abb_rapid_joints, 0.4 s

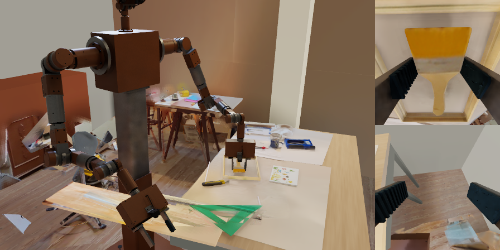R joints 110 -78 -85 -79 16 53 -7, 601 -396 147, 75 0 -67, -2 -100 -1, 88. L joints -101 -70 127 -91 -22 87 22, 425 382 34, 1 0 -100, -83 -55 -1, 60. Torso joints 457. Base. Camera 1258 -1035 873, -61 72 -34, 76 65 0
T_ROB_R: MoveAbsJ [110.2,-78.4,-85.1,-79.1,15.7,52.5,-7.3], vmax, fine, tool0;
T_ROB_R: g_MoveTo 88.0;
T_ROB_L: MoveAbsJ [-100.7,-69.6,127.0,-91.0,-22.4,87.1,21.8], vmax, fine, tool0;
T_ROB_L: g_MoveTo 59.7;
Set_torso [457.0];
Set_base [0.0,0.0,0.0];

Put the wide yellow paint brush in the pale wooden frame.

T_ROB_L: MoveAbsJ [-100.6,-70.0,127.1,-89.5,-22.2,86.0,22.2], vmax, fine, tool0;
T_ROB_L: g_MoveTo 75.9;
